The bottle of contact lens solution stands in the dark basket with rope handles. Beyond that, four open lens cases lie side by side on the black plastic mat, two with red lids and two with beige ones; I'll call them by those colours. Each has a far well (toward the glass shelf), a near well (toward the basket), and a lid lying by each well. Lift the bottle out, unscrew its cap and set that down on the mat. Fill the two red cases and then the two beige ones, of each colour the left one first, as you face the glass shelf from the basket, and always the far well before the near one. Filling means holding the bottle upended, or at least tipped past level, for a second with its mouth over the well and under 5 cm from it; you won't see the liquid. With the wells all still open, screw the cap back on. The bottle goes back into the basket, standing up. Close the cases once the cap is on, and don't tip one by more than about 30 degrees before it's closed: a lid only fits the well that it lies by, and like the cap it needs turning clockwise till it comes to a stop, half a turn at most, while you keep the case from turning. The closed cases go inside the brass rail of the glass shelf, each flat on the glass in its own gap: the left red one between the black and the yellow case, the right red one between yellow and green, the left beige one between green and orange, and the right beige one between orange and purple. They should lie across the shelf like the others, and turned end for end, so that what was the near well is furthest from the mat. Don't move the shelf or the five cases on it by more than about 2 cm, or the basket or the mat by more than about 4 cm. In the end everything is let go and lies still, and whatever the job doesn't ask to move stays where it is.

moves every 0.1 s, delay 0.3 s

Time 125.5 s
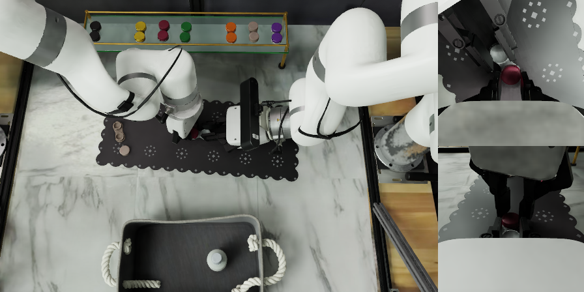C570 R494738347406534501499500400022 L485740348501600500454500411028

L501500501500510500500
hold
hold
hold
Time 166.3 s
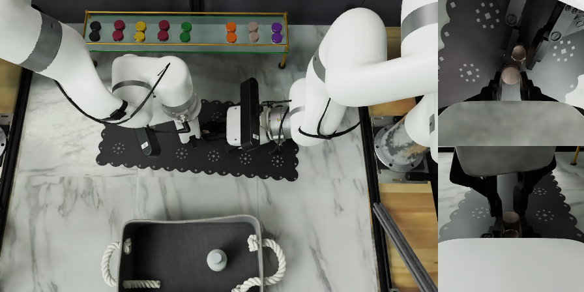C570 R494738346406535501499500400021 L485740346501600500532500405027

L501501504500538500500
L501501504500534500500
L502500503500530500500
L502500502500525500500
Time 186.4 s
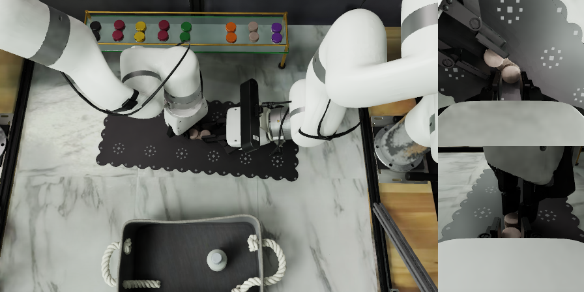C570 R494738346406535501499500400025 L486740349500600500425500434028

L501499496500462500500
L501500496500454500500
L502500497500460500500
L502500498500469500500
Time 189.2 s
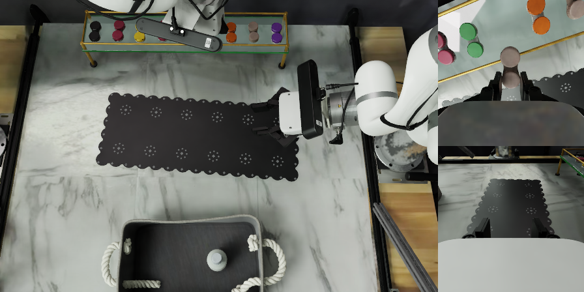C570 R524718346406534501499500400052 L494705394499600500594500466026

L500529507500496501500
L499527503
L499520500
L498515499
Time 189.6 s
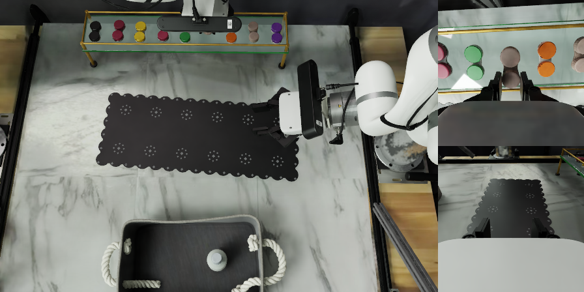C570 R524718346406534501499500400052 L497713407500600500600500495026

L500507500
L500503500
hold
hold
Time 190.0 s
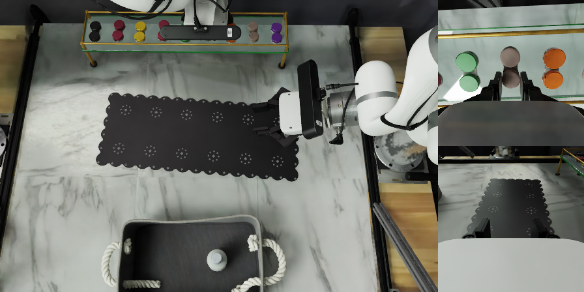C570 R524718346406534501499500400052 L497720407500600500600500495026

hold
L500500500500500500514
L500499500500500500514
L500492500500500500511
L500485500
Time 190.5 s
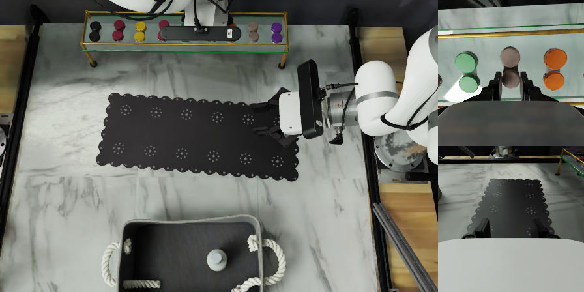C570 R524718346406534501499500400052 L497720407500600500600500495026

L496475498
L490470495
L474476487
L459486480
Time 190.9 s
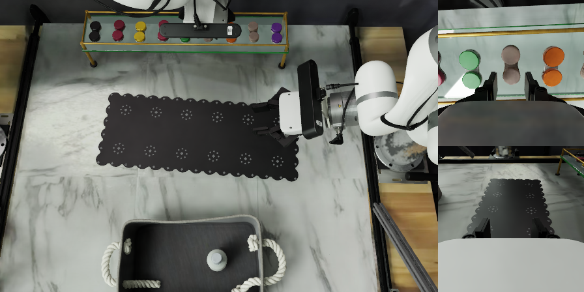C570 R524718346406534501499500400052 L496716407500600500600500495039

L446492474
L442492471
L440492470
L440492470
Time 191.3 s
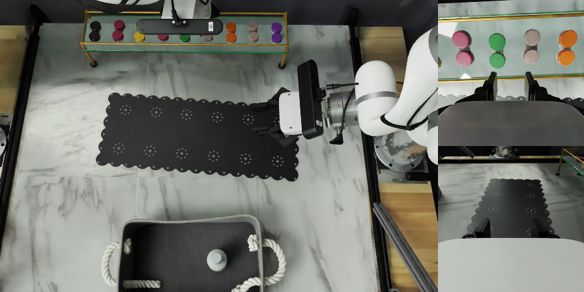C570 R524718346406534501499500400052 L487708402501600501600499495039

L439492470
L440491470
L441491471
L441491471
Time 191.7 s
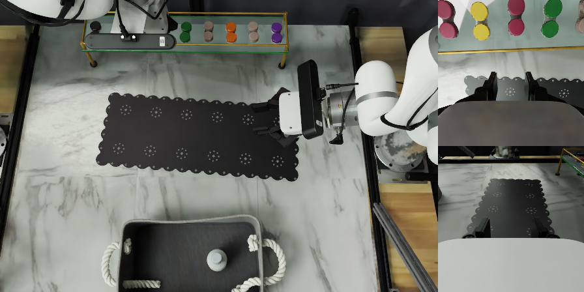C570 R524718346406534501499500400052 L461703389500600500600500495039

L445492473
L451492475
L466495483
L480497490
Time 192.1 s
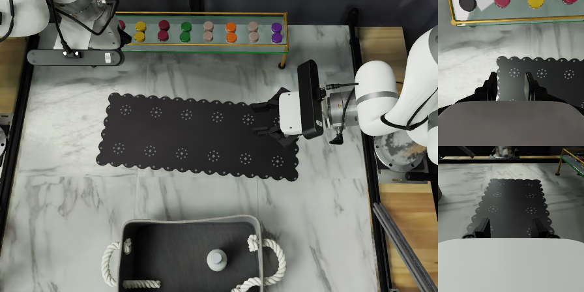C570 R524718346406534501499500400052 L437699377500600500600500495039

L490499495
L497500499
hold
hold
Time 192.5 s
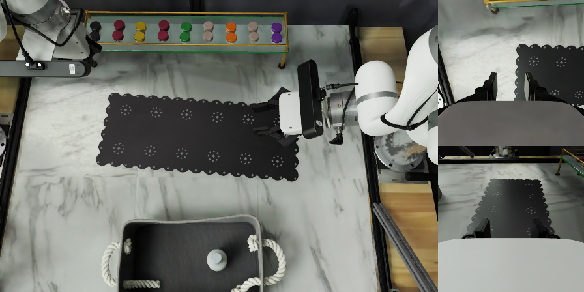C570 R524718346406534501499500400052 L425697371500600500600500495039

hold
hold
hold
hold
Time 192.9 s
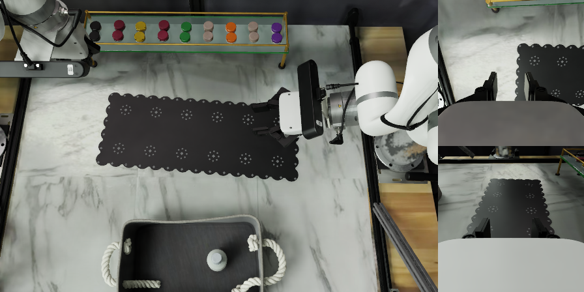C570 R524718346406534501499500400052 L424697371500600500600500495039

hold
hold
hold
hold
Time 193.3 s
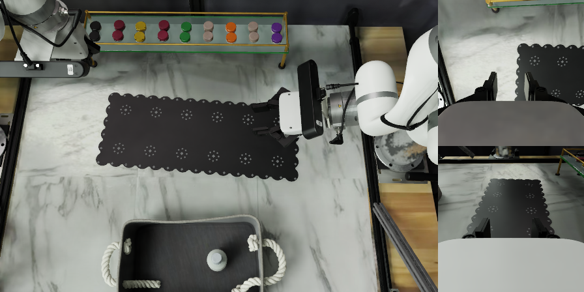C570 R524718346406534501499500400052 L424697371500600500600500495039

hold
hold
hold
hold
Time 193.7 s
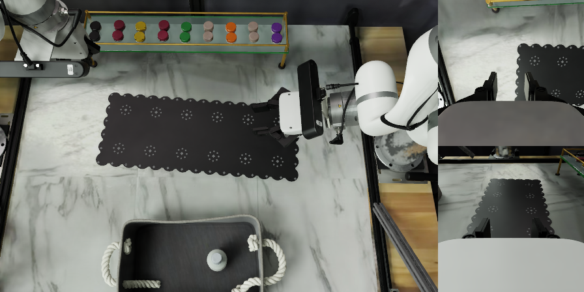C570 R524718346406534501499500400052 L424697371500600500600500495039

done
